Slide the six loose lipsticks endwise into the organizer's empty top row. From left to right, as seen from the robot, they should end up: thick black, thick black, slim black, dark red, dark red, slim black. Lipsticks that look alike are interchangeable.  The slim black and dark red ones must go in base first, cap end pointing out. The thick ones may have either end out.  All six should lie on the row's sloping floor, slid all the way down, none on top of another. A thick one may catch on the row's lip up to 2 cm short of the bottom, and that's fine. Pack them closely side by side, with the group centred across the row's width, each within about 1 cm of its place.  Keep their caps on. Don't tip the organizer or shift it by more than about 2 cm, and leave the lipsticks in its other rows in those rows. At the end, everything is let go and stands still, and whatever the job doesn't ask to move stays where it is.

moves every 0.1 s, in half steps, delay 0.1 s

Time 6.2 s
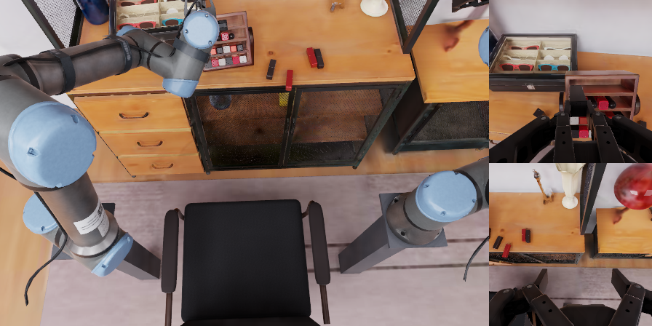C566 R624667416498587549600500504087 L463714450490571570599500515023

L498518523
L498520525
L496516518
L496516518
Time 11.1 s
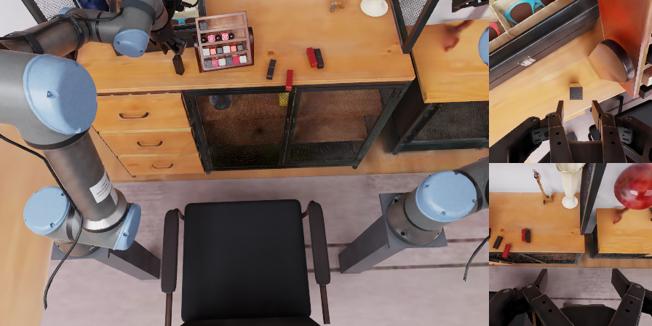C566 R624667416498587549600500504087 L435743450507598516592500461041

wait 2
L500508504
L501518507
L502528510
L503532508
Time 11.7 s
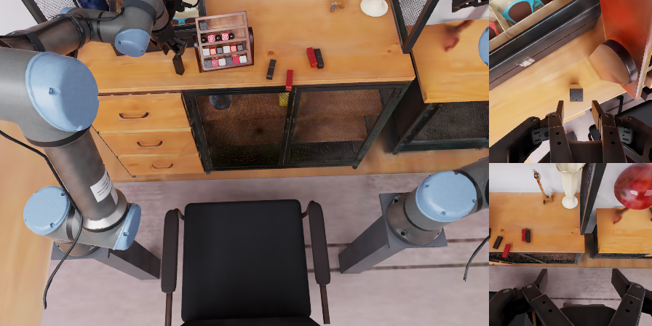C566 R624667416498587549600500504087 L435745451507599515592500462041

L504534506
L506534507
L505522504
L503520503
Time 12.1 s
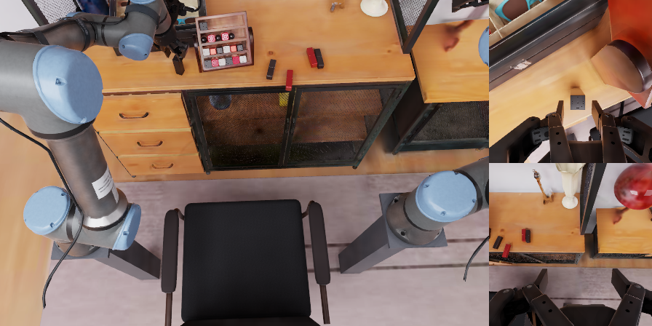C566 R624667416498587549600500504087 L436751453507599516592500462041

L503518503
L503520503
L503514503
L502506501500500500460
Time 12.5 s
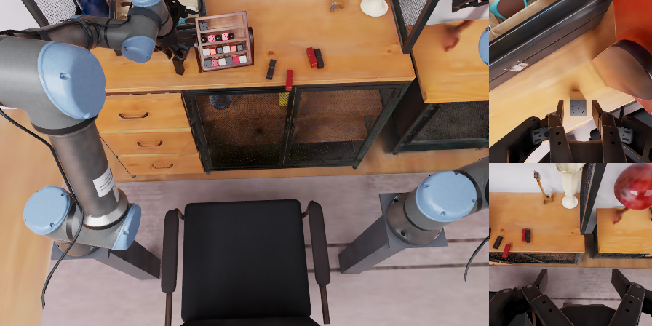C566 R624667416498587549600500504087 L436753454507599516592500462041

L500504500500500500460
L500502500502500501460
L500502500500500500477
L501502498500500500478
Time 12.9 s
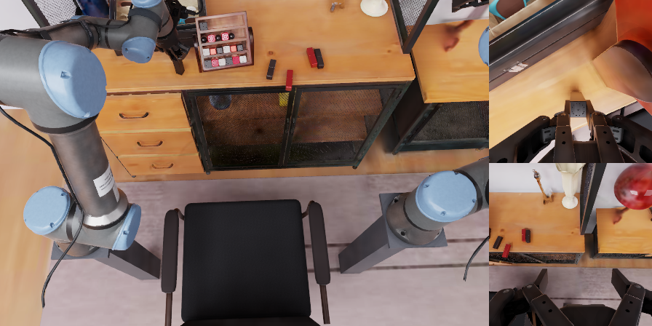C566 R624667416498587549600500504087 L436754454506599516592500462022

L501500498500500500478
L502490496500500500478
L501480492
L504462480507496499490
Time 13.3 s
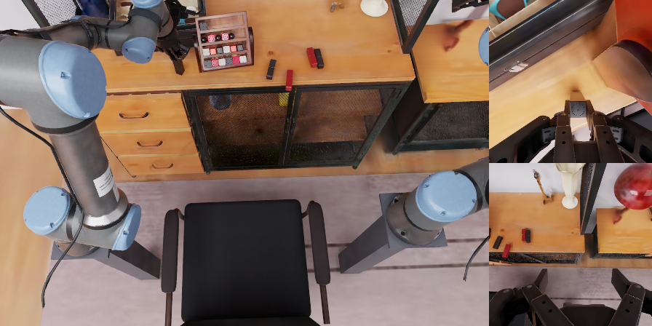C566 R624667416498587549600500504087 L436753454506599516592500462022

L508450473516492498490
L514440447528484497490
L520436430532480497490
L531436415536476494490
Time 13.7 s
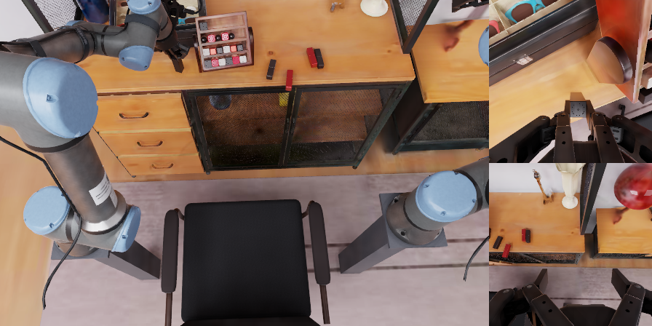C566 R624667416498587549600500504087 L438745447506596527595503468022

L536436418536476494490
L550438426536476494490
L558438432537478496490
L575438459537478496490
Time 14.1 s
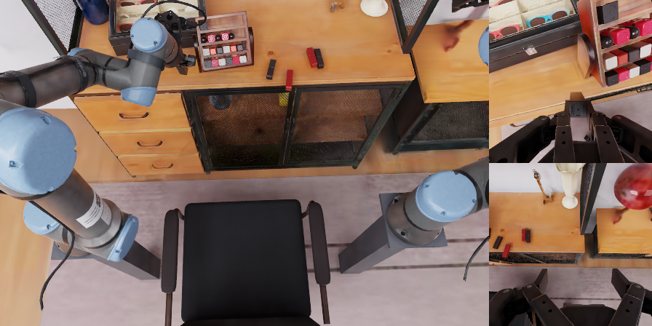C566 R624667416498587549600500504087 L444735435504589545598505482022

L582438477537478496490
L583438519535476496490
L576440540535476496490
L564440568535476496490
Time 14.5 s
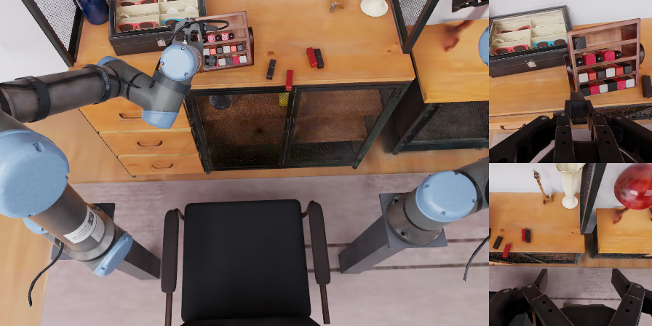C566 R624667416498587549600500504087 L457724430498576565600505497022

L556442572537478495490
L536452566530482496490
L524466550521486496490
L509482524509492500490
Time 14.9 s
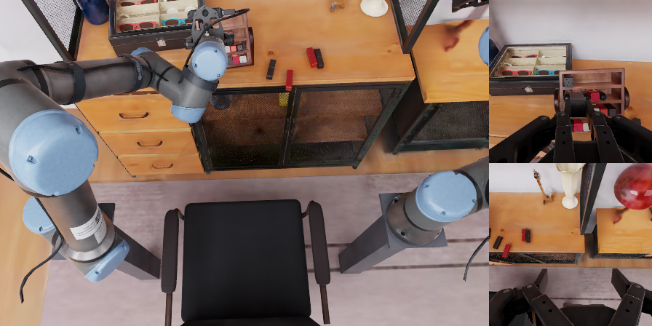C566 R624667416498587549600500504087 L468713443489560580599501513022

L505494509
hold
hold
hold
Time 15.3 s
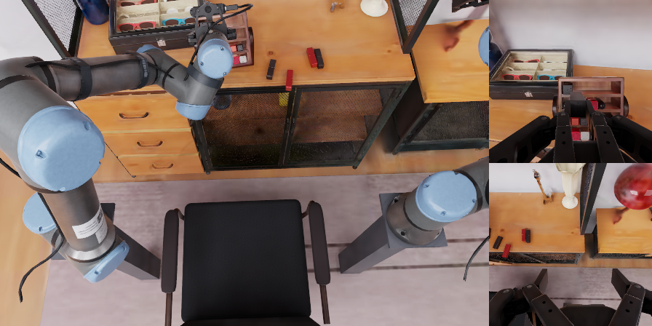C566 R624667416498587549600500504087 L469711445487557581599500516022

L505500509
L507502518
L508502526
L504504526
L505504524
L504506526
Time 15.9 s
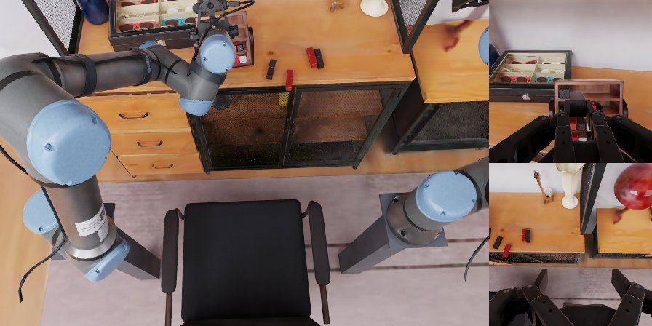C566 R624667416498587549600500504087 L470712449487557581599500515022

L503510523
L500514524
L498518523
L496522524
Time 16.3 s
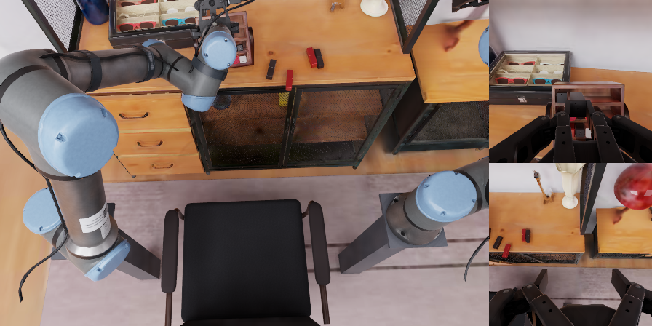C566 R624667416498587549600500504087 L470714453487557581599500515022

L497516516
L495516515
L495516517
L492524523
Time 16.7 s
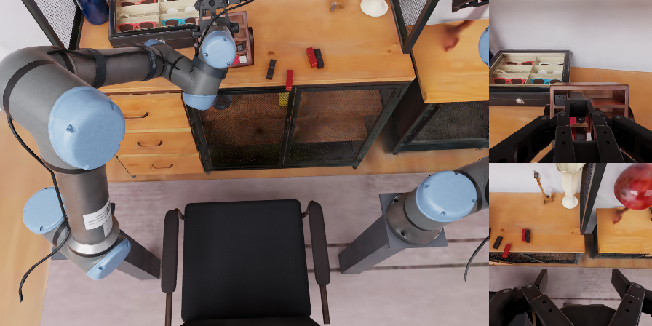C566 R624667416498587549600500504087 L470717456487557581599500515022

L493524521
L493524521498502499490
L491522520
L493520521
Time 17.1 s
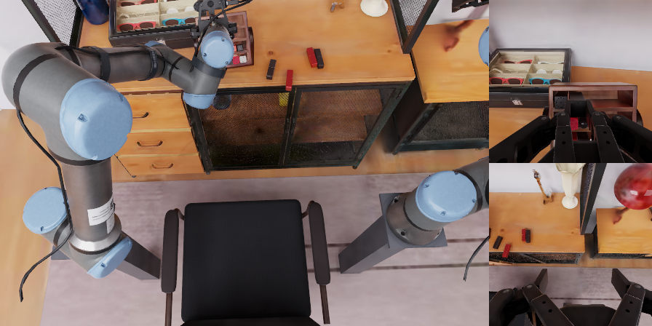C566 R624667416498587549600500504087 L468721460488558581599500515022

L495518517
L498512514
L498508510
L499504506500500500518
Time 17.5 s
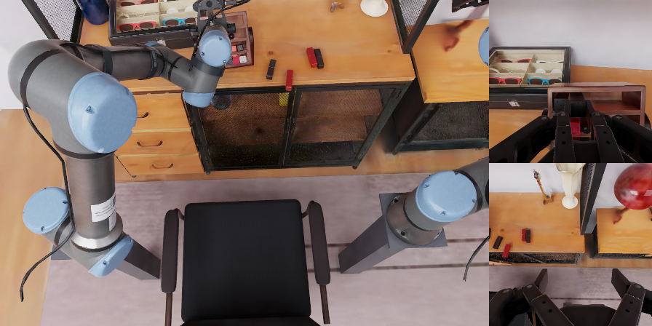C566 R624667416498587549600500504087 L468724463488558580599500515022

L498502504500500500518
L499500502500500500518
L500500500500500500512
hold
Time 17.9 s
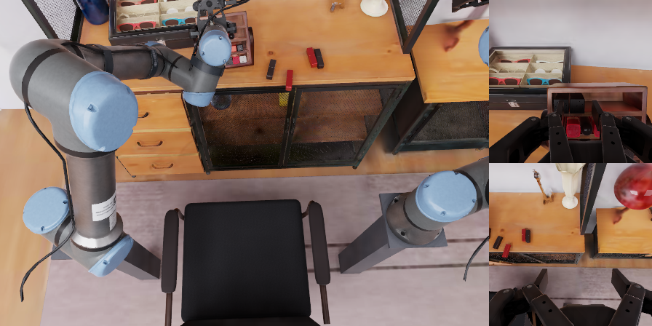C566 R624667416498587549600500504087 L468725463488558580599500515040

L501498498
L501490492
L503484484
L490466469
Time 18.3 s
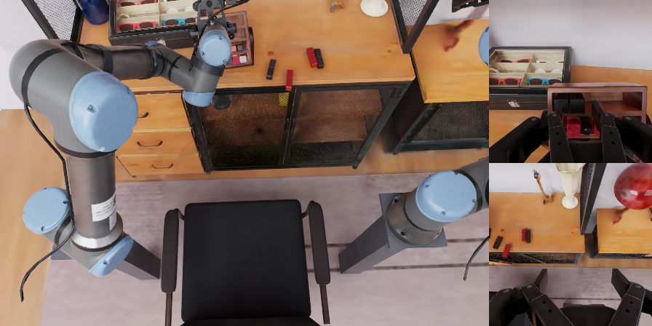C566 R624667416498587549600500504087 L468724463488558580599500515040

L478458460
L451440448
L435432443
L417426440
